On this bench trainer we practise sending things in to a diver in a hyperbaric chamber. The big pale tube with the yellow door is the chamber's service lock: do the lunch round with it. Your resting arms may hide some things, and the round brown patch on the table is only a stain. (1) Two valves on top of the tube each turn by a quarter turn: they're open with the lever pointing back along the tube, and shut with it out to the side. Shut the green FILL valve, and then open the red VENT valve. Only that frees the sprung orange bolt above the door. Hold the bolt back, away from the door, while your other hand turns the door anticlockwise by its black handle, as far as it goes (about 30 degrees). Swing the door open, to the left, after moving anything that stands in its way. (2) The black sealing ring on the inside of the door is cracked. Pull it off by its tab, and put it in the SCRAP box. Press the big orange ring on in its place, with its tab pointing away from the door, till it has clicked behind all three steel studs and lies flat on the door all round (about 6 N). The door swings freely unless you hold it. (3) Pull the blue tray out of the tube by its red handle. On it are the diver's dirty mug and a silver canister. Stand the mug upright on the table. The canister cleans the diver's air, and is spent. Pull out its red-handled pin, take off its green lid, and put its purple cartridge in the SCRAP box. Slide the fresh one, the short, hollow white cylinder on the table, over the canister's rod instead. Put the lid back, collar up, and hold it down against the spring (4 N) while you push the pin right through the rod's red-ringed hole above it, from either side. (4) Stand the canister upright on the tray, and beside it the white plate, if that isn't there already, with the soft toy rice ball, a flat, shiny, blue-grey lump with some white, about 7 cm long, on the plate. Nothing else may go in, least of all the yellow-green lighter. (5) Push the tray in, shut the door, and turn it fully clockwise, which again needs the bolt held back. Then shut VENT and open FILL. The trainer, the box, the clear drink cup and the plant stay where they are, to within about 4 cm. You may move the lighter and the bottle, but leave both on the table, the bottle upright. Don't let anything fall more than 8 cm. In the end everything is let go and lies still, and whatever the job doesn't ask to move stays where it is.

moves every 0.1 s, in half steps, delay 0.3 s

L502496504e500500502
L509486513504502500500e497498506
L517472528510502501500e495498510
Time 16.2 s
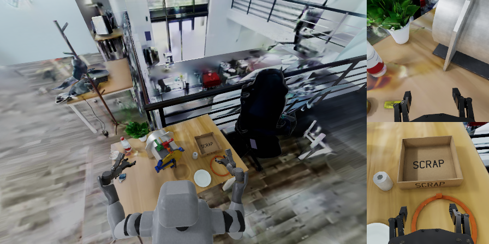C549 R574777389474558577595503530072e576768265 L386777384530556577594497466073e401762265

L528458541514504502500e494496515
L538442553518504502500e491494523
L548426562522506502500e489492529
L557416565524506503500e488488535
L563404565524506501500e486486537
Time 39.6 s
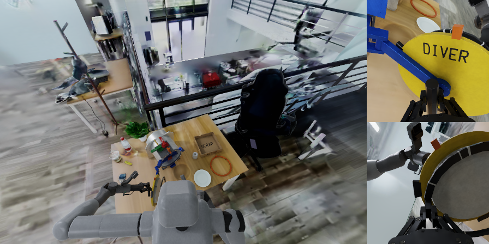C549 R459767314400501506504589545009e574765246 L433784330588545518541450423020e369695264

R554502554518502482491
R554502554516502482491
R555500552516500482491
R554500554516500482491
R552498554516500482491
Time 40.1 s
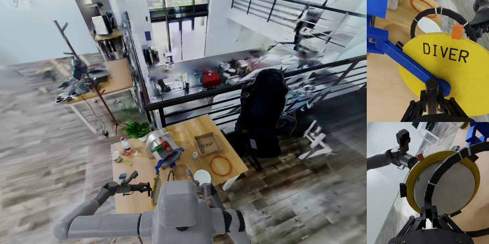C549 R472769326401515508517581555009e582764253 L433784330588545518541450423020e369695264

R552498554514500481491e548480554
R554498556514500479491e554474556
R556502558515500477491
R554500558514500479491
R554500560514500479491
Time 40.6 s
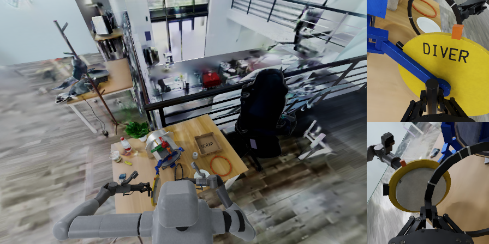C549 R486769338405530511529570565009e591761264 L433784330588545518541450423020e369695264

R554500560512500479491e546458557
R553500562512500479491e548452560
R553506562513498475491
R550502562513498477491
R548502562511500477491
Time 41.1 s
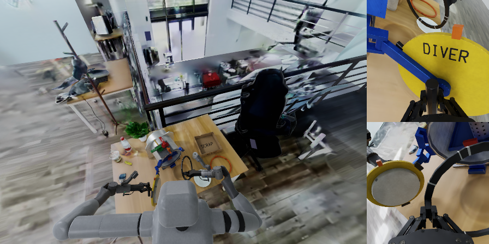C549 R499769352412545515541556572009e601754277 L433784330588545518541450423020e369695264

R548506562511500477491
R546506561510500479491e523452549
R545506563508500479491e521450549
R547510566509500475491
R545510565509502475491
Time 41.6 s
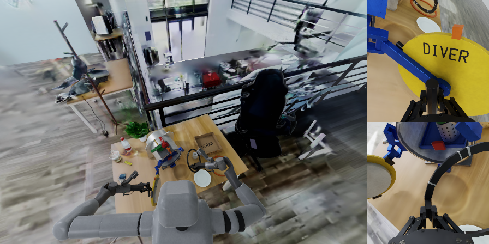C549 R511771367422560519550540577009e606745289 L433784330588545518541450423020e369695264

R543512565509502477491
R541514565507500477491
R537516566505502476491
R535516568505502476491
R533520566505502476491e486464551
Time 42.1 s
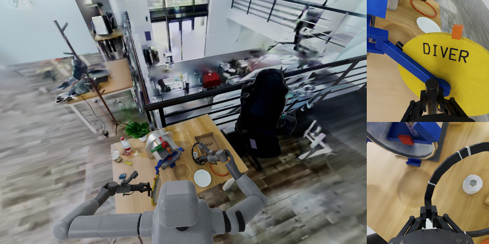C549 R523775383437574524557523579009e608735300 L433784330588545518541450423020e369695264

R535522568505502476491e482464550
R536524570505502474491
R533524568503502474491
R529528568501504476491
R529530570501504476491
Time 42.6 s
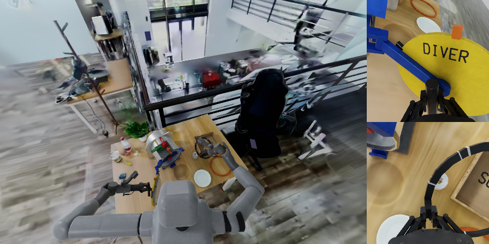C549 R533782399455585528562507578009e603728313 L433784330588545518541450423020e369695264

R530536574501504472491
R531540580499504470492
R521552563499504476491
R517558544500504484492
R510562519499502492492
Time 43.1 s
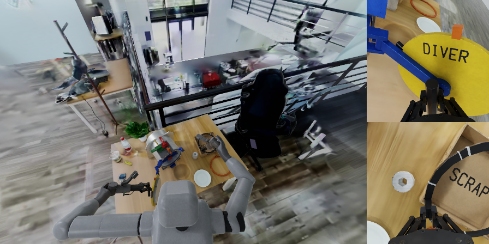C549 R541792417478593529564491577009e592724325 L433784330588545518541450423020e369695264

R505560507
R502560498
R502558498
R502534498500500498517
R502512498500500498517
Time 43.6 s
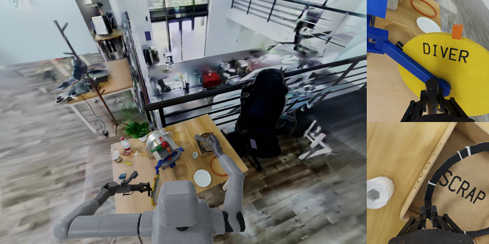C549 R543806425487595529564486576009e579725332 L433784330588545518541450423020e369695264

R502500502500500500514
hold
hold
hold
hold
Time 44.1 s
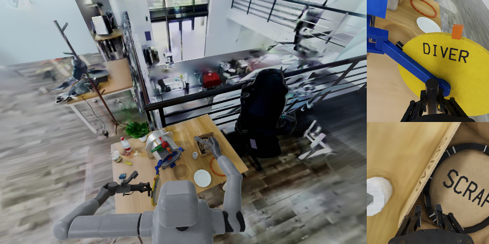C549 R544812424487595529564486576025e577728331 L433784330588545518541450423020e369695264

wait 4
R501472494
R503442488
R514430485500492496500
R522434482499484492500
R534468482494472483500
R544496485490462477500
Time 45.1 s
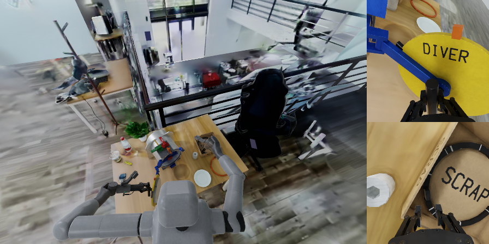C549 R544805422488595528563486576025e580725331 L433784330588545518541450423020e369695264

R550510485491460473506
R548510485491458473506
R546512483489458475506
R546510483489460475500
R546510483491460475500
